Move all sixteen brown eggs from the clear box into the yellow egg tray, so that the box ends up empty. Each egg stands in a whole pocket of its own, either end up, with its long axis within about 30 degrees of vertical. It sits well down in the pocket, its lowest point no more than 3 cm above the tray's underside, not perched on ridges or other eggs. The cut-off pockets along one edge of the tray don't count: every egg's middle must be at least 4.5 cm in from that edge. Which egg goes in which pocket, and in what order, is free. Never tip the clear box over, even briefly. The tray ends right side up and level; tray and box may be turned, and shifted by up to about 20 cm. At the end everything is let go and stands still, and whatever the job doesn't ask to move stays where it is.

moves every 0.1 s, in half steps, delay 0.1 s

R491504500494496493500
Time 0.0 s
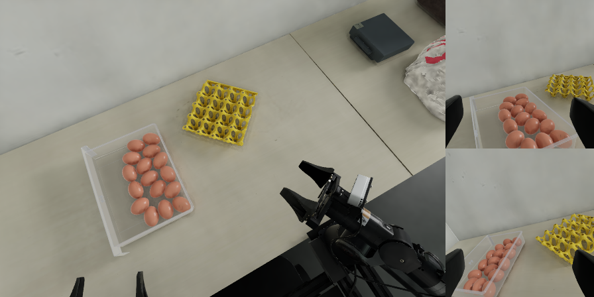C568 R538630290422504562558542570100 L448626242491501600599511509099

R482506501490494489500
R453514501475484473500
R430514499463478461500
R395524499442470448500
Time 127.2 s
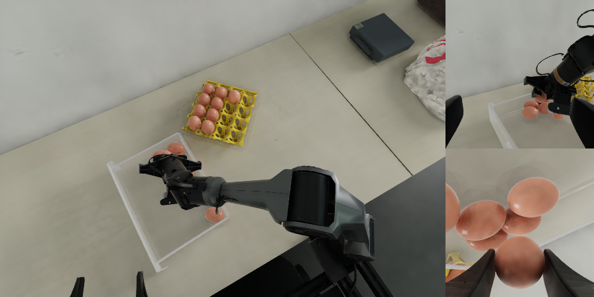C568 R460666318462572558409459490042 L448626242491502600599511509099

R581458598444606567500
R580460591446606570500
R580462586448608571500
R580464580450608572500
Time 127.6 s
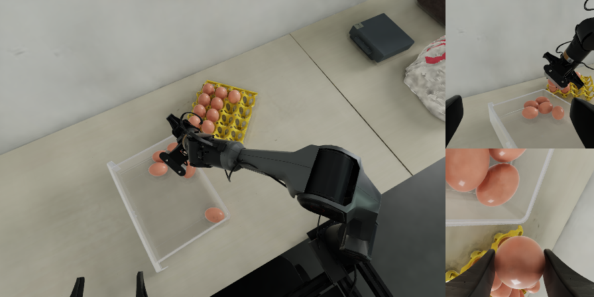C568 R475662336472578556443439555042 L448626242491502600599511509099

R578466575451608574500
R577466572455608576500
R578468570457608577500
R577474568461606577500
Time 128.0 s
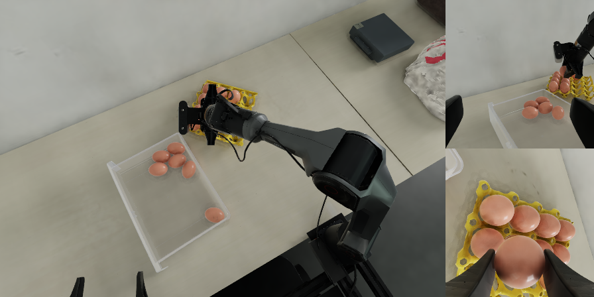C568 R490659349477582552513450585042 L448626242491502600599511509099

R576478565463606578500
R567488556468596571500
R558494550473586565500
R535504534484558545500
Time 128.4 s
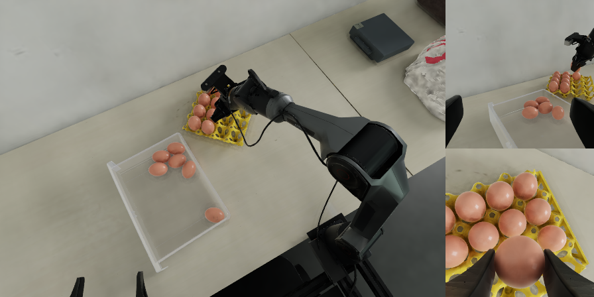C568 R503659359477584549574482565042 L448626242491502600599511509099

R518510523492536532500
R501502512498516519500
R493496506501506512500
R492494503501502507500
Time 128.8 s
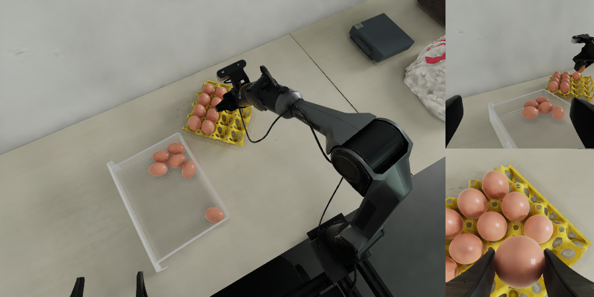C568 R508661363475583550588497548042 L448626242491502600599511509099

R492494503
R492494503
R492494503
R493494501
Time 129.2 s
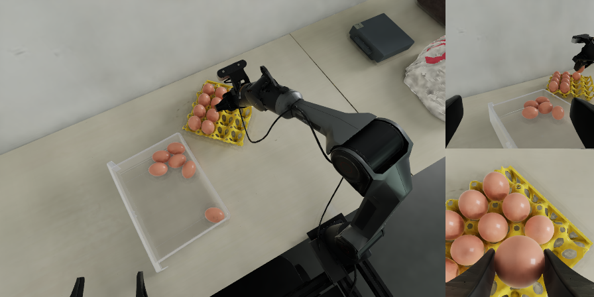C568 R507660363474583550588498548042 L448626242491502600599511509099

R495496502
R497496501
R497496501
hold
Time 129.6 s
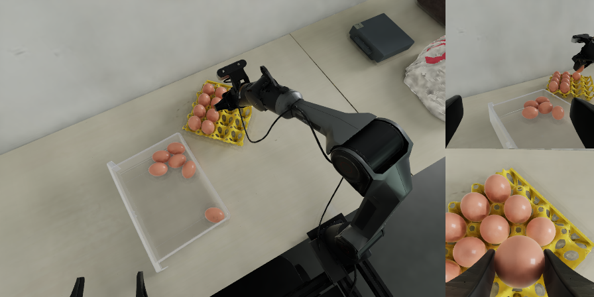C568 R507660363474582551588499547042 L448626242491502600599511509099

hold
R496514505
R493530510500496500500
R492558512500494500500
R494578513501492498500
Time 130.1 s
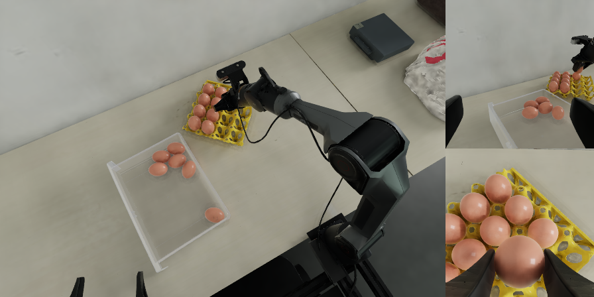C568 R506663364473582551588500548042 L448626242491502600599511509099

R499570508501494498500
R502556501
R504530500
R504514500
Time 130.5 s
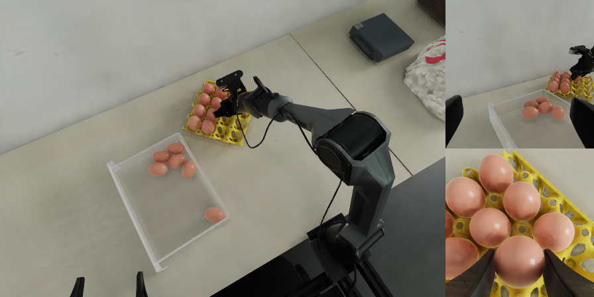C568 R505673365471582550587500550042 L448626242491502600599511509099

R504506500
R505506498
R507508499
R505508498
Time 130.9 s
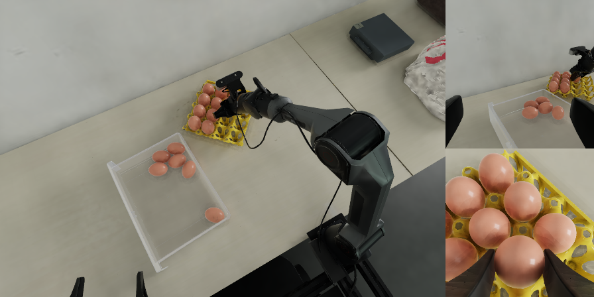C568 R505673365471582550586500550042 L448626242491502600599511509099

R505506498
R503504499
hold
hold
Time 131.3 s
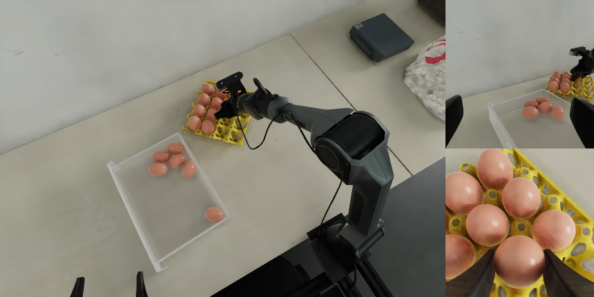C568 R506674365471582550586499551042 L448626242491502600599511509099

hold
hold
R500500500500500500514
R500500500500500500506
hold
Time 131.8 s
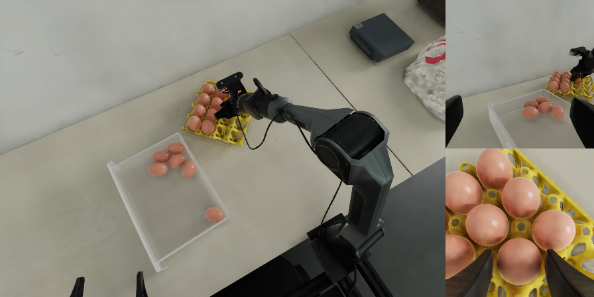C568 R506674365471582550586499551049 L448626242491502600599511509099

hold
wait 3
R500484500502500501500
R500468500505500504500
R482446481511492505500
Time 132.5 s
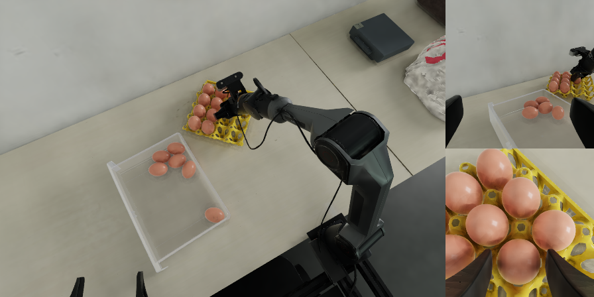C568 R506674365471582550586499551049 L448626242491502600599511509099

R463428461515486507500
R426438425522468505500
R392458394526452501500
R375478373529436504500
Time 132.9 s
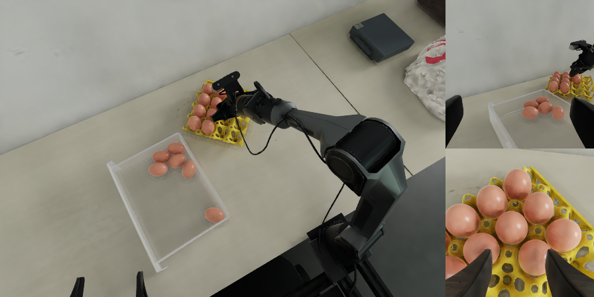C568 R500666358465577553581497559049 L448626242491502600599511509099

R373486368527428508500
R373486368523424513500
R375486369519424515500
R377488370511424514500
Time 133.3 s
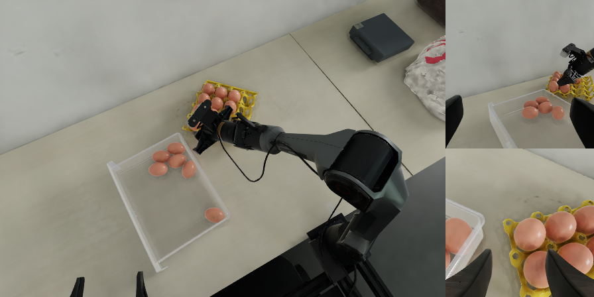C568 R480665337442568544552490585049 L448626242491502600599511509099

R378496366503424512500
R391504376498436505500
R403502390498446504500
R428500421499466502500
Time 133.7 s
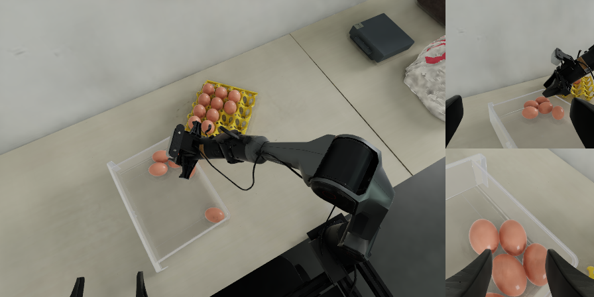C568 R461665317425563518515490598049 L448626242491502600599511509099

R450498445499480502500
R472496470499490502500
R484494486
R491494496
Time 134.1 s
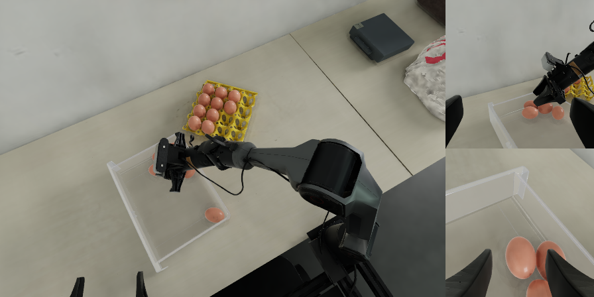C568 R454666308423563508503491600049 L448626242491502600599511509099

R492494499
R492494499
R492494499
R494494499
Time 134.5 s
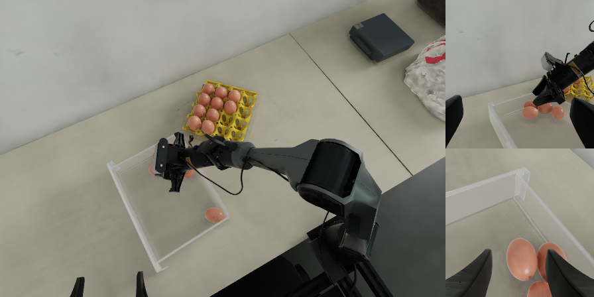C568 R453665308422563507502491600049 L448626242491502600599511509099

R496496500
R498500499
R500500500
hold
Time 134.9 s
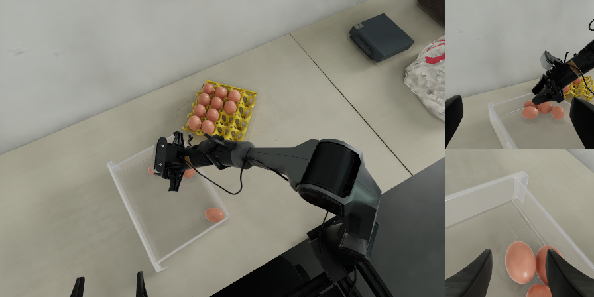C568 R453665308422562508503491600049 L448626242491502600599511509099

R496510500504498500500
R489520500507496499500
R480536500519486497500
R473546501528476497500
R477554503529476498500
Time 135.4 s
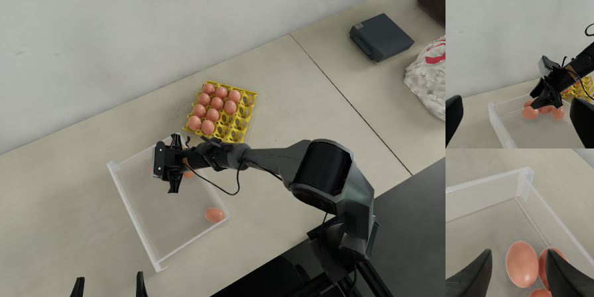C568 R451669308422563507497485599049 L448626242491502600599511509099

R481556503524478500500
R487550499514486502500
R492542499505492502500
R494526499
